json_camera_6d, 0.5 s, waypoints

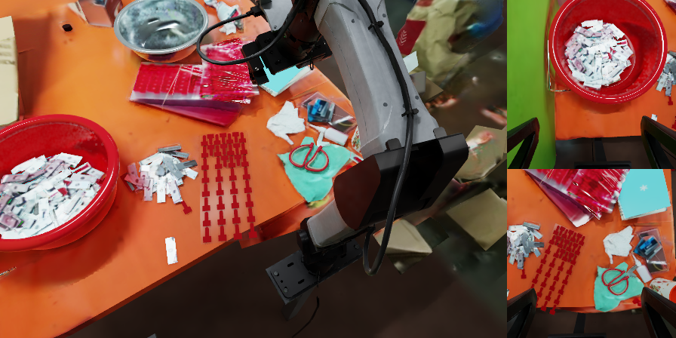R 44 -186 599, -22 14 97, 87 -41 26, 98. L -434 47 440, -23 13 96, 87 -42 27, 98. Camera 706, 1 -54 -84
{"right": {"position": [0.044, -0.186, 0.599], "rotation": [-0.437, -0.899, 0.035, 0.873, -0.415, 0.257], "gripper": 0.098}, "left": {"position": [-0.434, 0.047, 0.440], "rotation": [-0.442, -0.897, 0.018, 0.867, -0.421, 0.267], "gripper": 0.098}}

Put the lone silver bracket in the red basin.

{"right": {"position": [0.044, -0.186, 0.599], "rotation": [-0.437, -0.899, 0.035, 0.873, -0.415, 0.257], "gripper": 0.098}, "left": {"position": [-0.394, 0.061, 0.472], "rotation": [-0.413, -0.904, 0.109, 0.892, -0.377, 0.250], "gripper": 0.088}}
